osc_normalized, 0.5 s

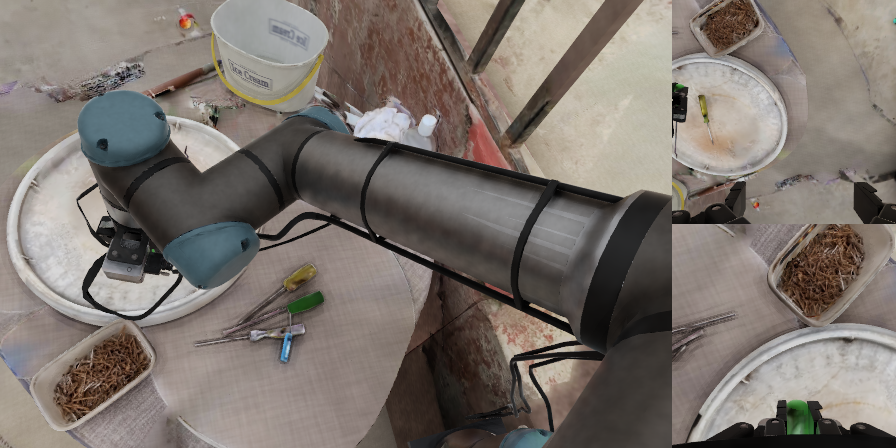R 406 107 123, 7 11 -99, 34 93 13, 20. L 375 357 411, 47 0 -88, 0 100 0, 87. Camera 78 -2 759, 45 -23 -86, -25 -96 13

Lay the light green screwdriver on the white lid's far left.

[0.220, 0.527, -0.230, -0.110, 0.076, 0.314, 1.00, 0.000, 0.000, 0.000, 0.000, 0.000, 0.000, -1.00]
